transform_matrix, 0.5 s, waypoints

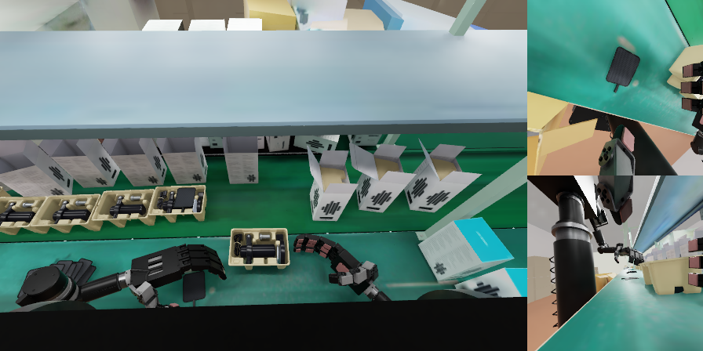R 316 -208 144, 32 58 75, 28 70 -66, 117, tips -38 85 166, 67 210 227, 65 235 200, 61 256 169. L 259 238 125, -62 -78 -11, -65 43 63, 118, tips -32 -93 163, 55 -217 211, 50 -243 185, 49 -262 153. Base. Camera 114 -1 938, 61 -2 -79, -3 -100 1
right matrix: 0.906 0.275 0.323 0.316 -0.419 0.699 0.579 -0.208 -0.067 -0.660 0.749 0.144; gripper: 0.117; thumb: -0.038 0.085 0.166; index: 0.067 0.210 0.227; middle: 0.065 0.235 0.200; ring: 0.061 0.256 0.169
left matrix: 0.439 -0.650 -0.620 0.259 -0.461 0.429 -0.777 0.238 0.771 0.627 -0.111 0.125; gripper: 0.118; thumb: -0.032 -0.093 0.163; index: 0.055 -0.217 0.211; middle: 0.050 -0.243 0.185; ring: 0.049 -0.262 0.153
base: 0.000 0.000 0.000

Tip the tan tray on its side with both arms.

right matrix: 0.905 0.276 0.323 0.316 -0.419 0.699 0.579 -0.208 -0.066 -0.659 0.749 0.144; middle: 0.066 0.235 0.200
left matrix: 0.653 -0.560 -0.510 0.271 -0.255 0.471 -0.844 0.241 0.713 0.681 0.165 0.135; gripper: 0.117; thumb: -0.032 -0.093 0.162; middle: 0.049 -0.243 0.185
